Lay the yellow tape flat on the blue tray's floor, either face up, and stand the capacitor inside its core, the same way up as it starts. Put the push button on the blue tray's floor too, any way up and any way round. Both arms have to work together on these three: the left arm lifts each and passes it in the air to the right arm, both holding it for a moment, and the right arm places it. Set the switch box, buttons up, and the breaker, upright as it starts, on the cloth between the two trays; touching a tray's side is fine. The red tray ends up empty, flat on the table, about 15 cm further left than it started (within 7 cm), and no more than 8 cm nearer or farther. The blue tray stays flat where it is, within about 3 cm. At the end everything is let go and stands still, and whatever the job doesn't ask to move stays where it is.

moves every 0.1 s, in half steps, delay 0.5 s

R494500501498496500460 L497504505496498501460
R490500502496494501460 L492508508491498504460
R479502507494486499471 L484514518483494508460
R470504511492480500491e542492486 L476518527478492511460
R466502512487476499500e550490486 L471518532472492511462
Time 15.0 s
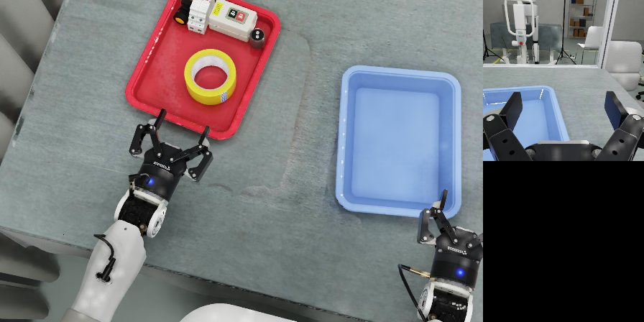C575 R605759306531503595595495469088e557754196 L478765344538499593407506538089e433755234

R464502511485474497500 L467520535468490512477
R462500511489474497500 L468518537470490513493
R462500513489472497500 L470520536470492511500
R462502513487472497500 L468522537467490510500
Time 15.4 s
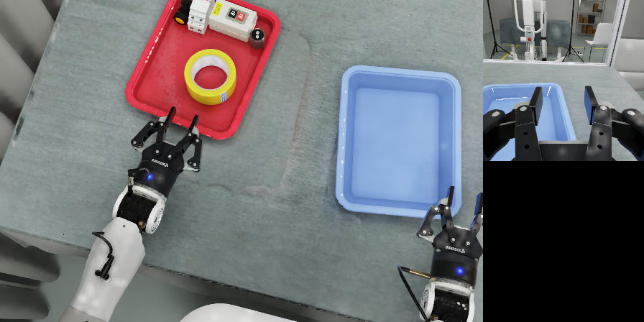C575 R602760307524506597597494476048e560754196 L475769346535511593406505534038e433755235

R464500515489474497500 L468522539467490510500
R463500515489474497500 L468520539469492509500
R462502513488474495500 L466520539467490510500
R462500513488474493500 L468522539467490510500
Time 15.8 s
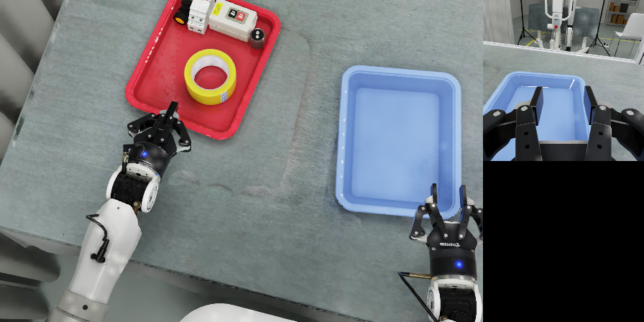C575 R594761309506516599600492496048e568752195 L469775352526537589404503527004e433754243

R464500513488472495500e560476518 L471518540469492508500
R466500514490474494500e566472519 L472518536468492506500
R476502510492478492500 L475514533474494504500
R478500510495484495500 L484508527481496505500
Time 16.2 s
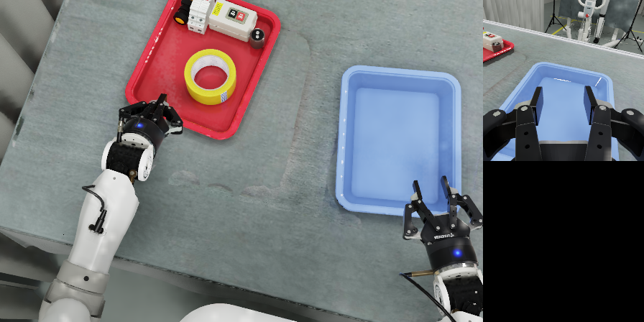C575 R586761311487525596598490516048e576750197 L462782358517561577402502520003e434751255

R482500509495488495500 L486506520483496504500
R483500506495488497500e540476513 L488506517486496501500
R487500505497490497500e546470510 L489504515490498500500
R494502501497492495500 L493504512490498502500
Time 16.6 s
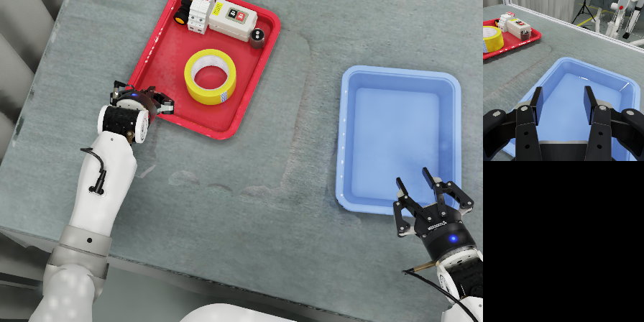C575 R578762313470533589593489535048e586746201 L455788364509579561401501513003e436745268

R490500502498492499500 L493504512490498502500
R495500503 L496500509
R495500503498496499500e525482508 L498500509496500499500
R490502502497494497500e529478509 L496506507492498500500
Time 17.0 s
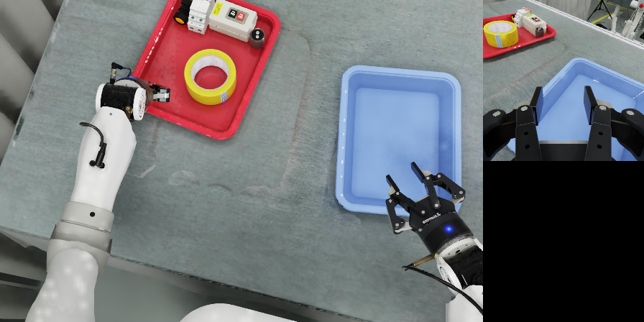C575 R574762315463537585589488544048e591743205 L452791368505586551400500510003e438740277

R494500501499494496500 L496502509494498501500
L501496506
L504498501
hold
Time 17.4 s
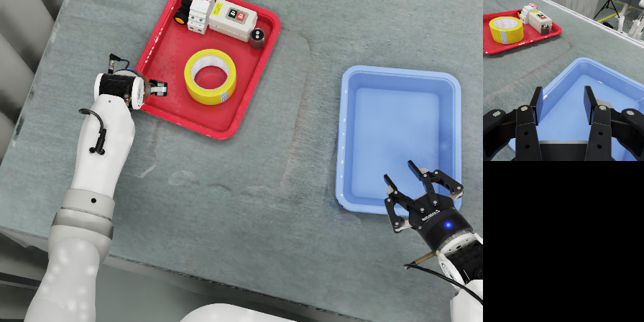C575 R573762315460539583587487548048e595741206 L451792370504589546400500509003e439736281

hold
hold
hold
hold
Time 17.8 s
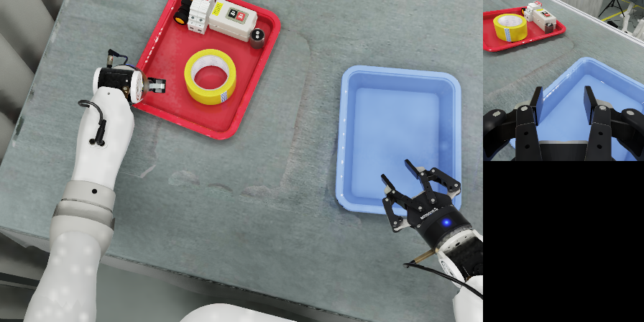C575 R572762316458540581585486551048e598738207 L450793371503590543400500507003e440734284

hold
L500506500
L500514500
L501528498
L502536500
L502536500
L502532500
L502520501
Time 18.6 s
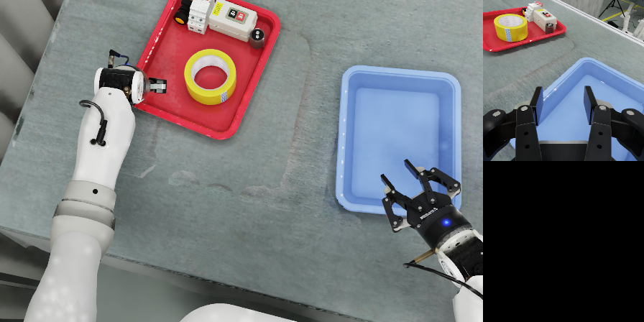C575 R572762316458540581585487551048e598738207 L450793371503590543400499508003e440734284

L500510500
L496502499
L492502494500502500500
L484502483
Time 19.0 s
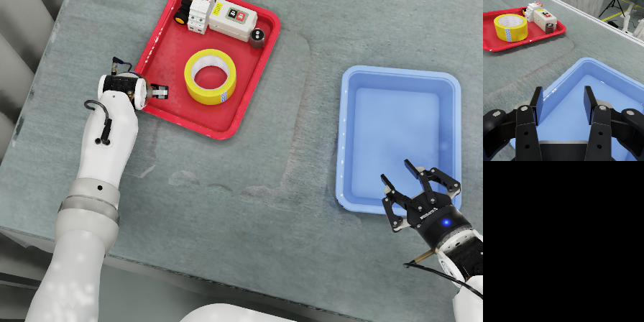C575 R572762316458540581585487551048e598738207 L450801370503590543400499508003e442733285

L475502475498504500500
L473506463498506500500
L473506455500508500500
L473510441498512500500
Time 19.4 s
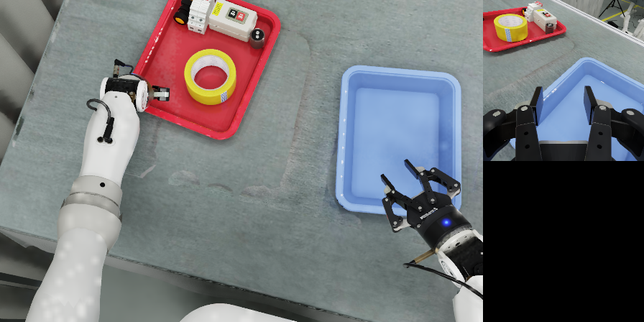C575 R572762316458540581585487551048e598738207 L450802370503590543400499508003e442732286

L471512431496514501500
L469514425496516501500
L471514423497516503500
L470514419497516503500
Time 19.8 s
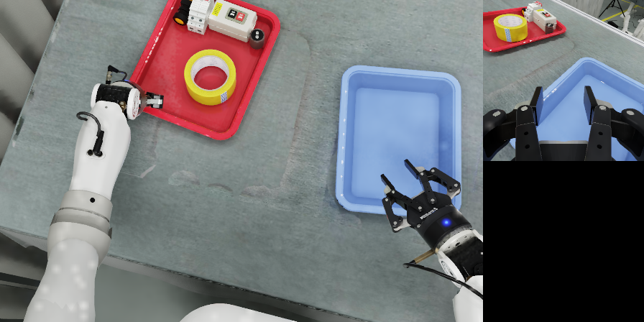C575 R572762316458540581585487551048e598738207 L448801366505590544401500513003e437737279

L472514418496518501500
L474514436497512503500
L474514436497512503500
L479508429496516501500
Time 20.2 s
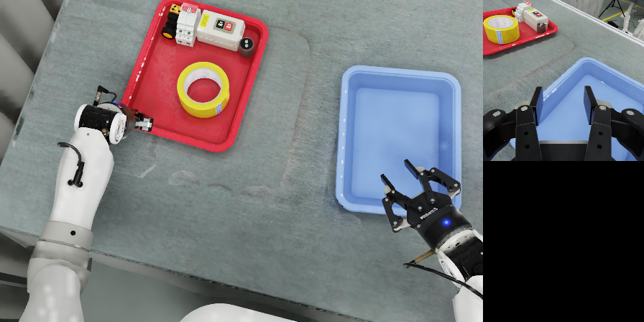C575 R572762316458540581585487551048e598738207 L444801354511589543403500525003e428744267

L476510434497514503500
L479510431497512503500
L482508424496510501500
L483510432496508501500
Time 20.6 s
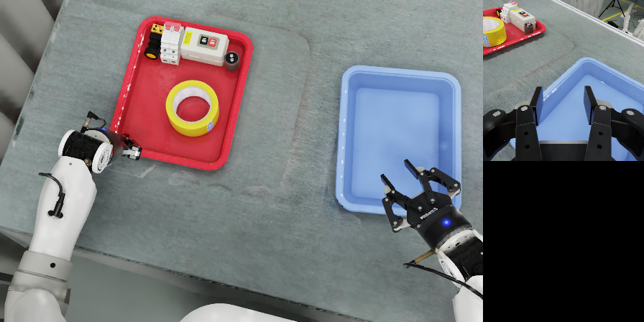C575 R572762316458540581585487551048e598738207 L441802341516589542407500536003e420746255

L489510431
L494506425
L494508432
L493510430
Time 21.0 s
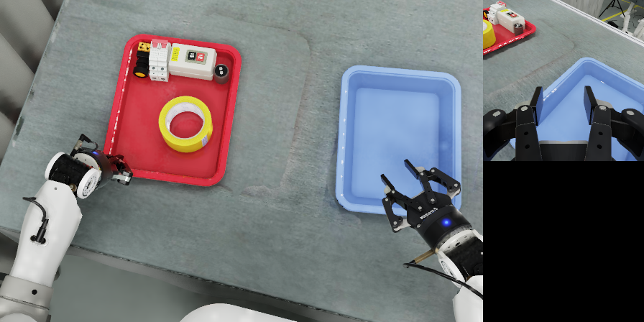C575 R572762316458540581585487551048e598738207 L438801329520589540411500545003e413746245

L496508425
L498508431
L499510428
L499506426
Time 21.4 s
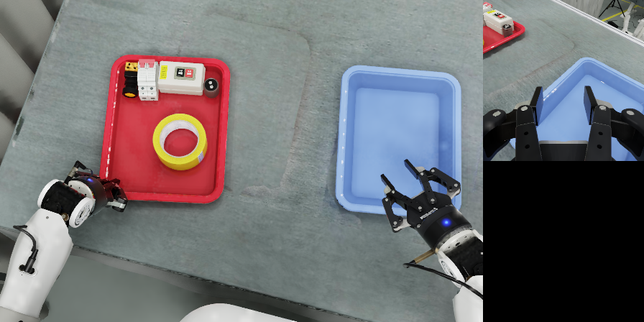C575 R572762316458540581585487551048e598738207 L437801316521590539412500548003e408745233

L498508431
L497508429
L498506424
L500506434
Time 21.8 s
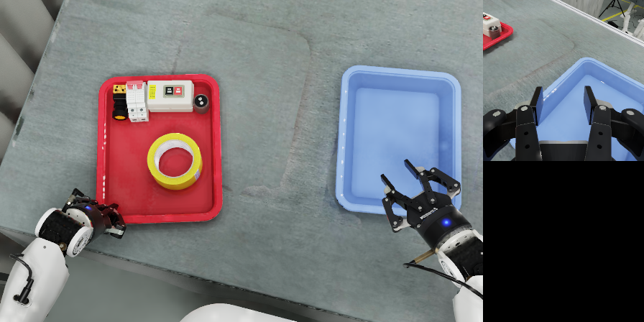C575 R572762316458540581585487551048e598738207 L437802303521590539412499548002e406743221

L499498447
L497484455
L497464478
L496448501
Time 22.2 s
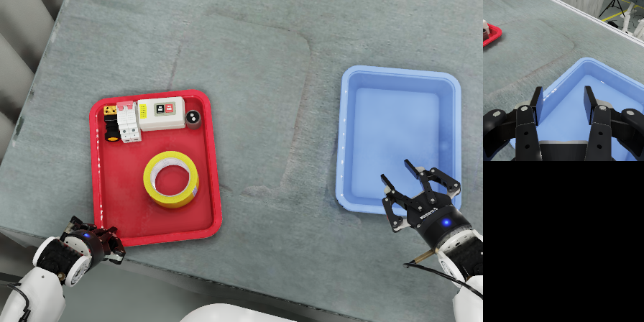C575 R572762316458540581585487551048e598738207 L438802291521590540412499548002e405740210

L496450515
L496460515
L498480509
L499492506
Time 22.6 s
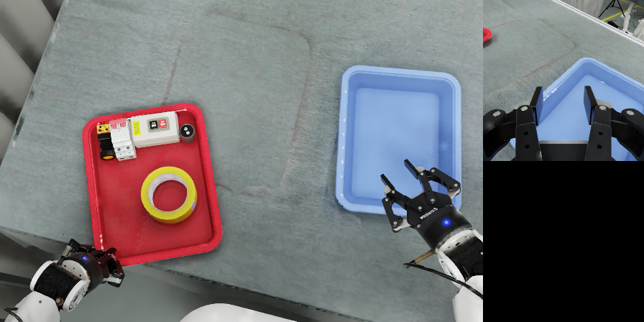C575 R572762316458540581585487551048e598738207 L438799281520590538412500548002e404735202

L499498502
hold
hold
hold
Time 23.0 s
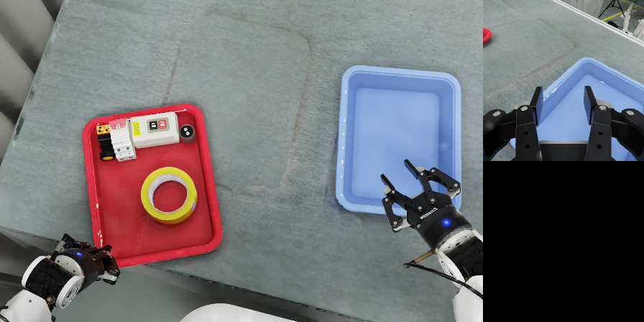C575 R572762316458540581585487551048e598738207 L438791282520591537412500547002e402734203

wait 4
L505494511502504500540
L511488520504506499540
L524482539505512497533
L536480555507516494514
L523486546507510496505
L523490546507510496500
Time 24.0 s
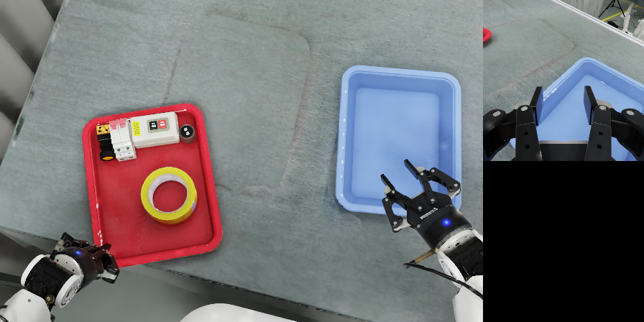C575 R572762316458540581585487551048e598738207 L438790283520590538412500548009e402734204

L534494554507516496500
L536490565509516496500
L536492565509516494500
L538496565508516492500
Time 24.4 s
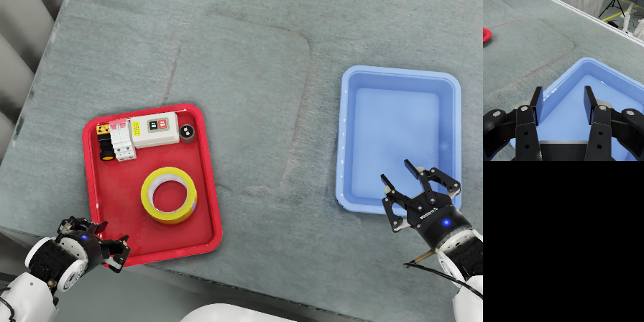C575 R572762316458540581585487551048e598738207 L442787291526588540416500554048e401737211

L535498559509516494500
L522498538505510497500
L516502531503506497500
L518506531503508497500
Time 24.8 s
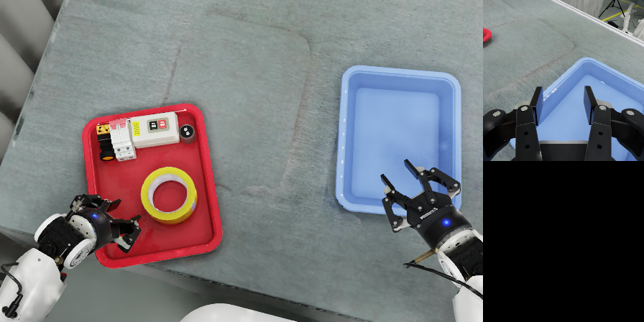C575 R572762316458540581585487551048e598738207 L449785302533585541422500562048e402740222

L520504530503508497500
L516504525503506497500
L513504519501506498500
L510504514501504498500
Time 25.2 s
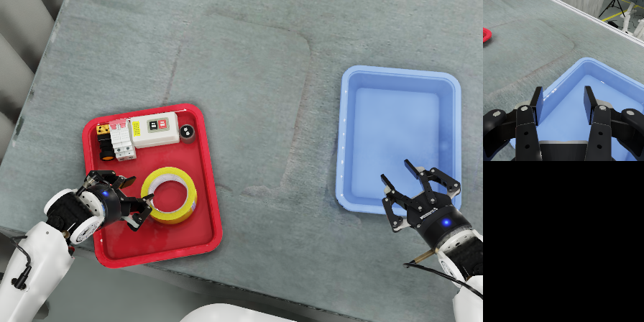C575 R572762316458540581585487551048e598738207 L455785312540582542428500569048e404742232

L509504512501504498500
L510506508
L511506510501504498500
L509506512
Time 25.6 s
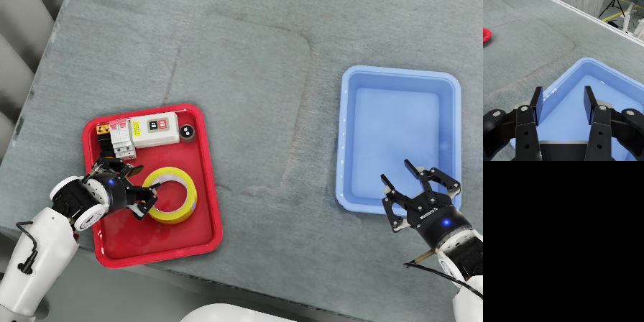C575 R572762316458540581585487551048e598738207 L458786317543580542431499572048e405743237

L506506507
L505502503
L504504499
L502504500
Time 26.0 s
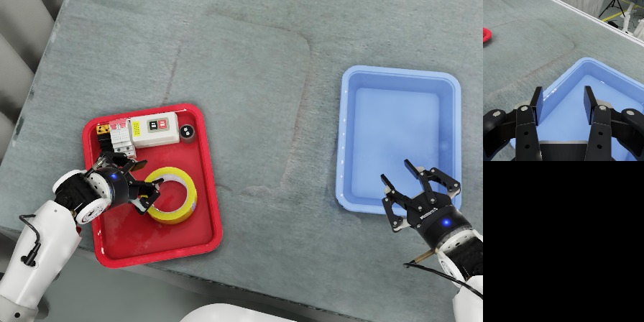C575 R572762316458540581585487551048e598738207 L459786320545579541433500574048e406743240

L501502498
hold
hold
hold
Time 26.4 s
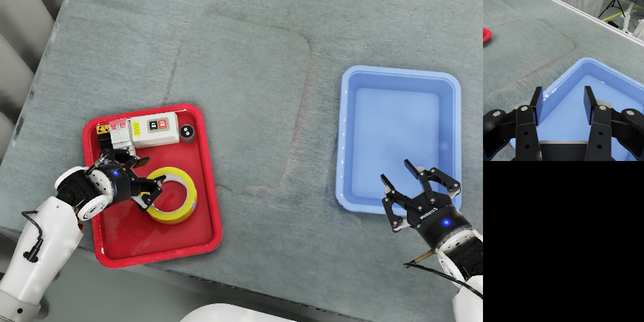C575 R572762316458540581585487551048e598738207 L460787321546578542433500574048e407744241

L503502497
hold
L503510497
L503518497
L503534495
L503544495
L503542495
L501536496
L501524498
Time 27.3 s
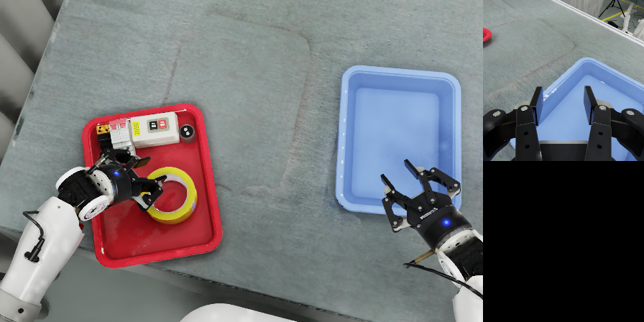C575 R572762316458540581585487551048e598738207 L460788321546578542433499575048e408744241

L501514498
L502506500500502500460
L500504500500502500460
L500502502500500500466
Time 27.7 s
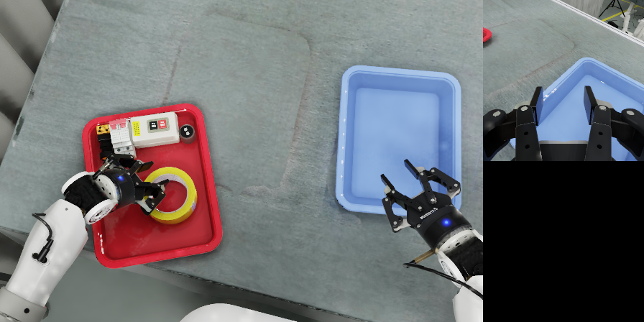C575 R572762316458540581585487551048e598738207 L460795321546578542433500575048e409745240

L500502500500500500478
L500502500500500500478
L500502500500500500478
L498490500
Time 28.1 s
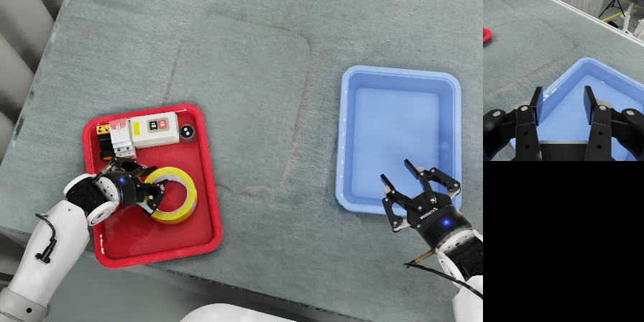C575 R572762316458540581585487551048e598738207 L461798321547578541434500575030e410745240

L498478500
L500460502
L498450500
L498456500
L498468500
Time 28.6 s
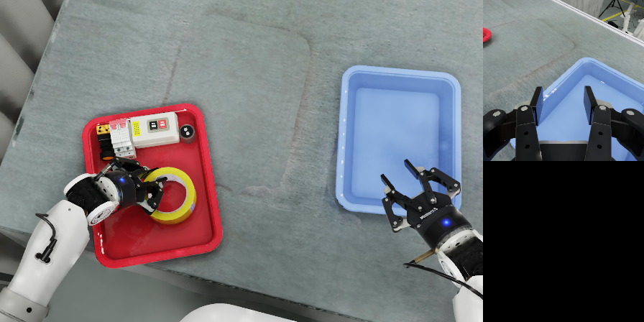C575 R572762316458540581585487551048e598738207 L461797321547578541434500575024e410745240

L500484500
L498494500
Le493494504
hold
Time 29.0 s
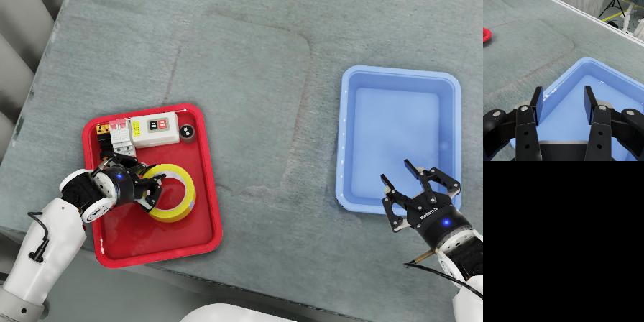C575 R572762316458540581585487551048e598738207 L461790321547578541434500575024e408744241

hold
hold
hold
hold
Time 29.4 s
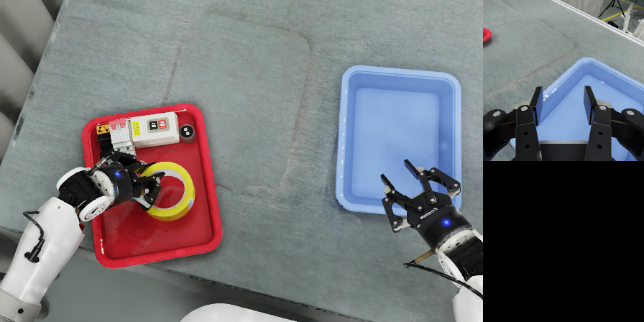C575 R572762316458540581585487551048e598738207 L461787321547578541434500575024e407744241

hold
R495502503496500499500 L513498503
R489502507 L524496506
R475502514491500498500 L548492513
R465506517487500497500e497500530 L566490517
R470498513494500499500e501498522 L555490513
R474500512494500499500 L553488516
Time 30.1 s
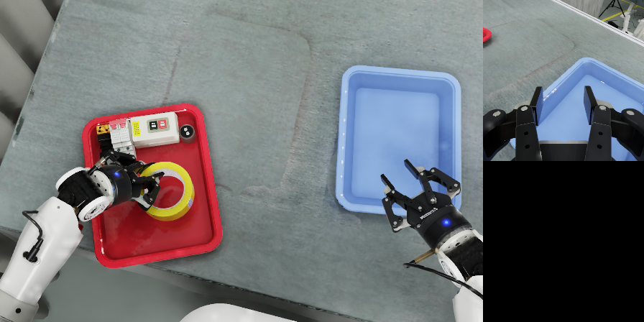C575 R572763316458541581585487551048e598738208 L461787321546578541434500575024e407743242

R471506515489500498500 L560490518
R463504519489500498500 L573488519
R463502519489500497500 L573488519
R463502517487500497500 L575488519
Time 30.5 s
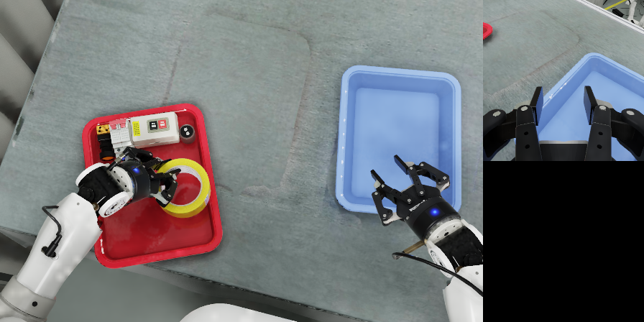C575 R567764318459547578585489551048e597739212 L470786323547579541434500575024e413746245

R463502517489502498500 L572488517
R463504519489502498500 L572488517
R463506519489500497500 L573488519
R465502519489500498500 L573488519
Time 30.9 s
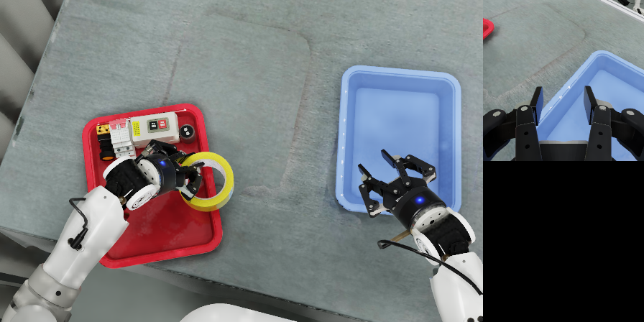C575 R561765321460554574585491552048e595740217 L482784326546579541434500575024e421749250

R465502517489502498500 L572488517
R463502517489502497500 L574486517
R465502517489500497500 L568486516
R478500511494500499500 L544490512
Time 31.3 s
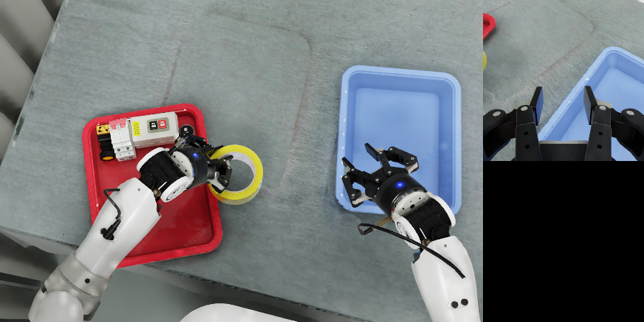C575 R554766324462562569586494552048e591741224 L496782329546579541434500575024e433750256

R482500511496500499500 L535494510
R482504509493502498500 L535494510
R480502509496500499500 L537492508
R483502508496500499500 L531494507e511488522
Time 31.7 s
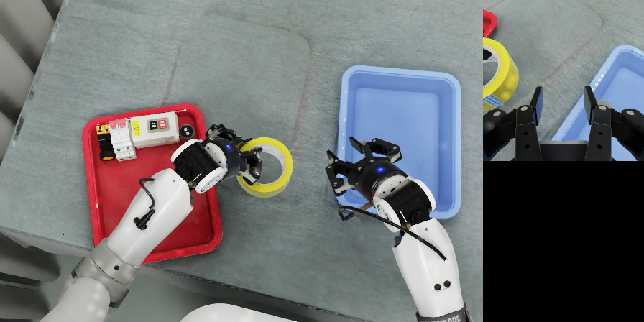C575 R548767327465568564586497551048e586741231 L511781332546578541434500575024e444750261

R489502505 L524496506e504488524
R489500505498500499500 L514494509
R493502504 L512496507
R493500504498500499500 L515496504
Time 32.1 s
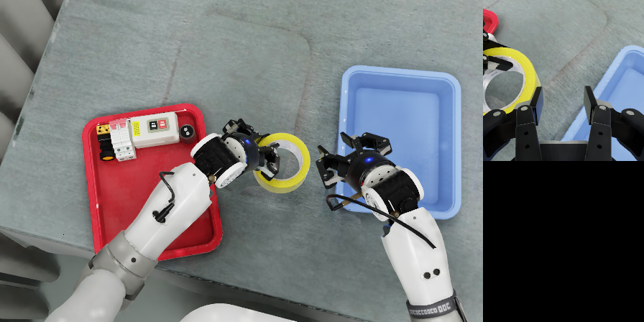C575 R544768329466571561586498550048e583741236 L518779334547578541434500575024e450748265

R493502504496502499500 L515496504
R491502504 L515496504
R492500502 L513498503e498490517
L509498502e496492515
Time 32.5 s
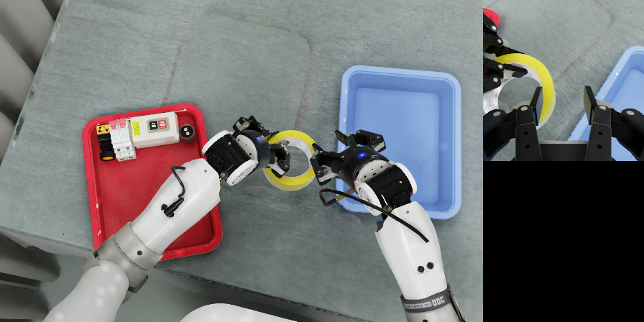C575 R542768331466573560586498551048e581740238 L522779335547578541434500575024e452746268

L497498505
L499498502
L499500502
hold
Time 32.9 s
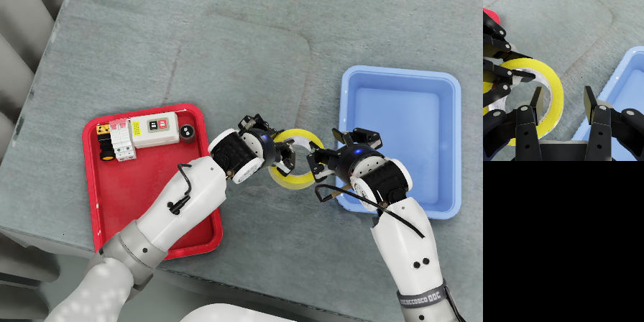C575 R540768331467574558587499550048e580740240 L525779335547578541434500575024e453746269

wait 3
R499508502
R499514502
R496524501
R496530501
R498528499
R500522500
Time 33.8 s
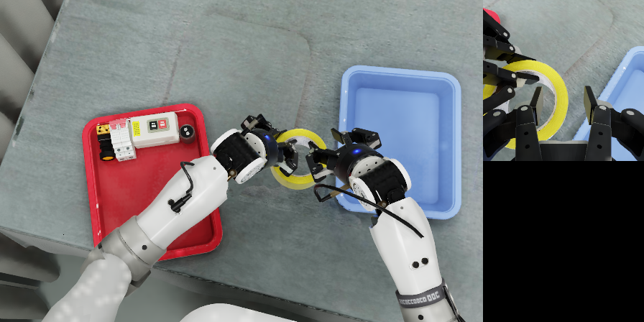C575 R540768331467574558587499550048e580740240 L526778336547578541434500575024e453745270

R500520500
R498518499
R498516499
R498514499
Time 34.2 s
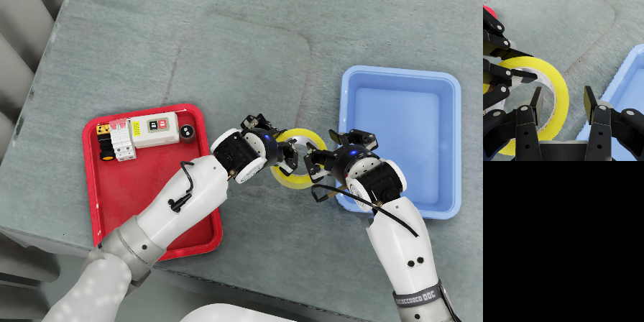C575 R540773332468574559587499550048e579741240 L526778336547578541434500575024e453745270

R500516498
R500516498
R500510498
R500506498498500499460
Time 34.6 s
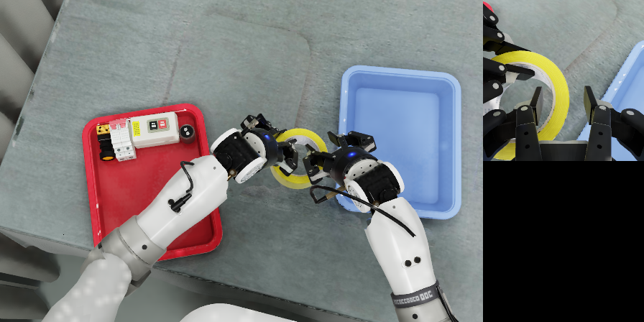C575 R539776332468574559587499550048e578741239 L526778336547578541434500575024e453745271

R501504498498500499460
R506506499498502499467
R510506500500502498476
R510506500500502498476
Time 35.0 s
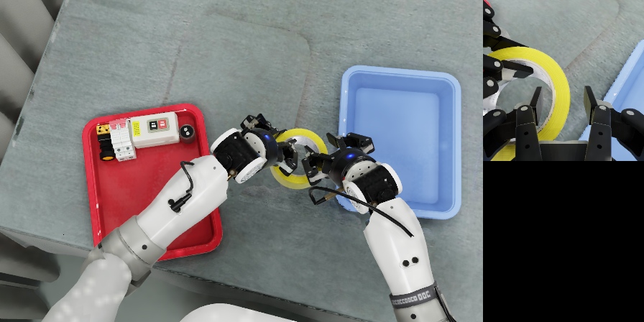C575 R539778332467574559587499550048e578742239 L525778336547578541434500575024e453745271

R510506500500502498476
R510506500
R510506500
R510506500
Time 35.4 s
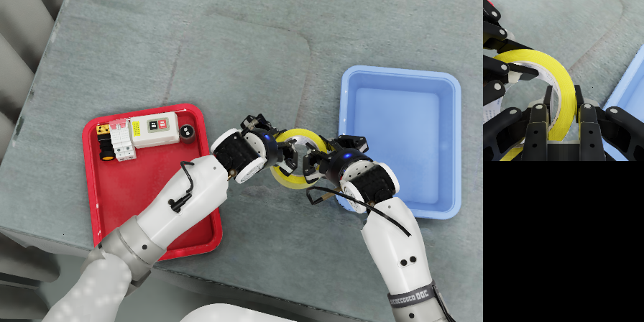C575 R538778332467574558586499550026e577742239 L525779336547578541434500575024e453745271

R510506498
R510506498
R510506500
R510506500
R510506498
R510506498
R510506500
R510506500
R510506498
R510506498
R510506500 L500500500500500500522
R510506500 L500500500500500500522
R508506498498500499478 L499500502500500502517
R502500500500500500478
R502498500500500502478
L500506498
L500506498
L500490498
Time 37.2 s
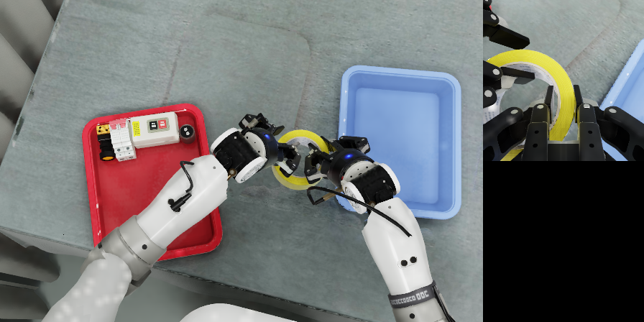C575 R539779332468575558587499550024e577742239 L526778336547578541434500575043e453745271

L500476498
L490452502
L478440503
R509502502 L453456511502502500540
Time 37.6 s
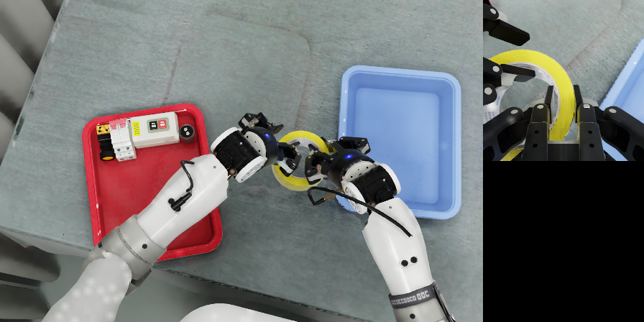C575 R539779332468575558587499550024e578742239 L525778336547578541434500575044e453744271

R517502502500502500490 L435478514500504500540e441492512
R516502500 L441494510499502502527e447492509
R527504500500504500490 L443508510500508502508
R539506501 L437516511499514502500
